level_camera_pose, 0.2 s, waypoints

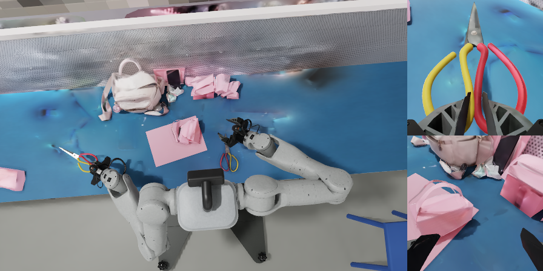R 73 1423 350, -65 59 47, 59 0 81, 82. L -591 1502 177, -73 57 39, 46 -1 89, 15. Camera 1615, -2 98 21, 100 2 0
R518856337435559547559500581082 L352875294427557539546499589015

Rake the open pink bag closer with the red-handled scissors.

L338872284425554538545500589000
